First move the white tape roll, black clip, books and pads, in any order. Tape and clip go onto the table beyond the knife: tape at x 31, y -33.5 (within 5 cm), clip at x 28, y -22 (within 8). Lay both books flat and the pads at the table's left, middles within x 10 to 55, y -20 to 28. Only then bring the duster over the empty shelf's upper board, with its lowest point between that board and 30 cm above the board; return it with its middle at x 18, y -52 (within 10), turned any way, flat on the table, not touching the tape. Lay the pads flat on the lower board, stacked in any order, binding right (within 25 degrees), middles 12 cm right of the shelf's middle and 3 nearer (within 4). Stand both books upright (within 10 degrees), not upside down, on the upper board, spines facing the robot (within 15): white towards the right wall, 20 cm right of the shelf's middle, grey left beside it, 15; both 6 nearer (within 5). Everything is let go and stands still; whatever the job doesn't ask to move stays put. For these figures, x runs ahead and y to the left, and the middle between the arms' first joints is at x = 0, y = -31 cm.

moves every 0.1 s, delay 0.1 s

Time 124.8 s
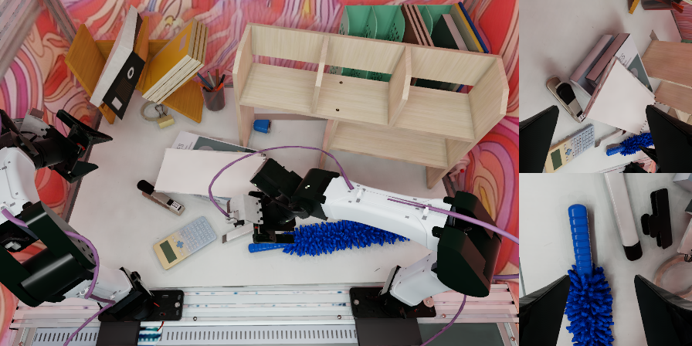C560 R506689319455589503490491599069 L400662361527564572559430540094

R505513478490495503500
R504510479490495503500
R503507479491495503500
R502505480491495503500
R503505479491495503500
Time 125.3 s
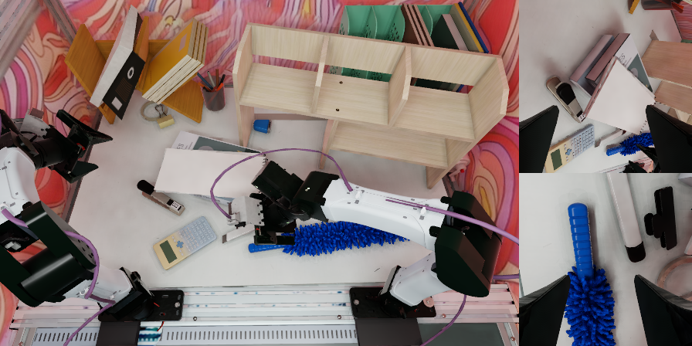C560 R506691319455589503490491599069 L400662361527564572559430540094

R504505478491495502500
R504505478490495502500
R504505478490495502500
R504505478490495502500
R504505478490495502500
R504505478490495502500
R504505478490495502500
R503504480491495502500
R501501484493496502500
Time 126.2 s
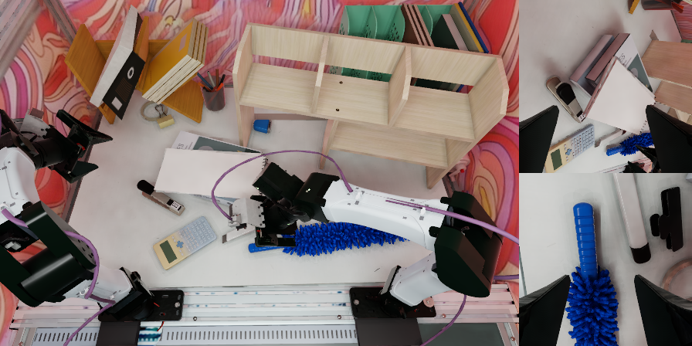C560 R507692317455589500489494599069 L400662361527564572559430540094

R500500488495497502500
R500500490495497502500
R501500491496498501500
R500500492496498501500
R500500492496498501500
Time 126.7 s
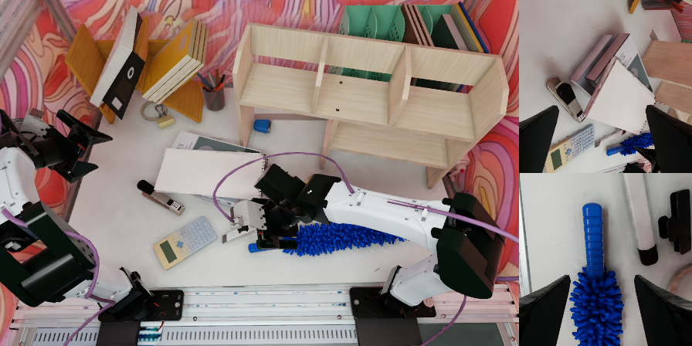C560 R507692316454589497487496599069 L400662361527564572559430540094

R500500492496498501500
R500500492496498501500
R500500493496498501500
R500500492496498501500
R500500493497499501500
R501500494497499500500
R501500494
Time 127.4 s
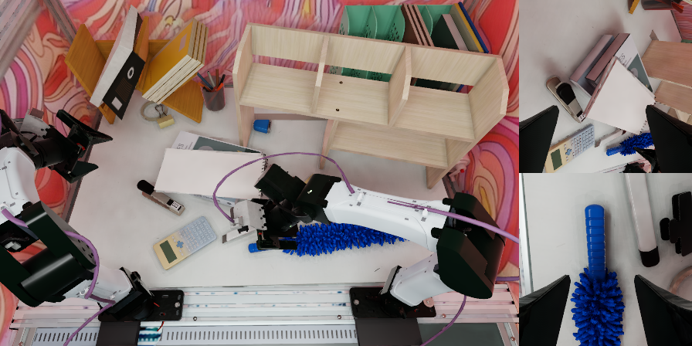C560 R507692315453588496487497599069 L400662361527564572559430540094

R501500495
R501500495
R496510497499498503486
R491519500501498505486
R493527498500498504490
R493527499500498503500
R492520499499498503500
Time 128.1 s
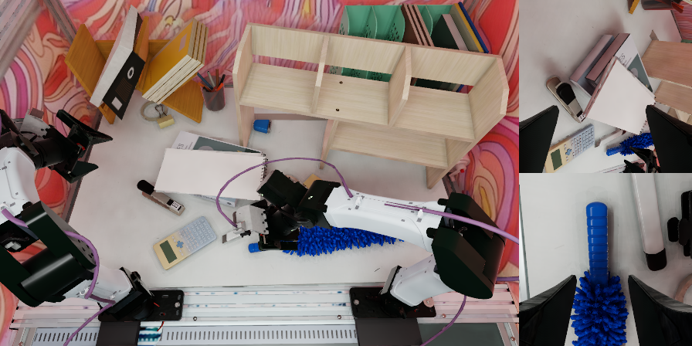C560 R508697315452588497486496599056 L400662361527564572559430540094

R494520498498498501500
R496519497
R497519496497499500500
R498517496497499499500
R498515496497499499500
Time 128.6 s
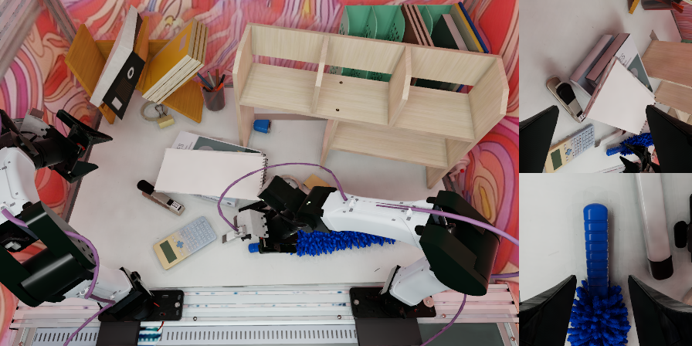C560 R508703315452588497486496599056 L400662361527564572559430540094

R498514496497499499500
R499516495497499499500
R500517494497499499500
R500516494497499499500
R499513495497499499500
